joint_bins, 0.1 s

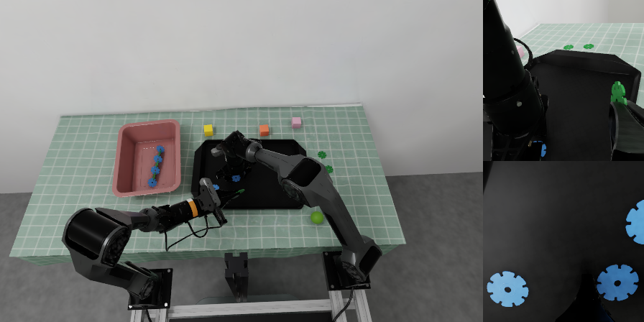R joints 40 137 -105 0 63 21, 344 14 16, 0 0 -100, 34 -94 0, 47. L joints -29 91 -18 41 -57 -5, 224 26 136, 39 -87 -31, -92 -36 -14, 1. Camera -111 20 932, 49 -3 -87, -8 -100 -1

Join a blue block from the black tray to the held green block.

128 128 128 128 128 128 65 128 128 128 128 128 128 0
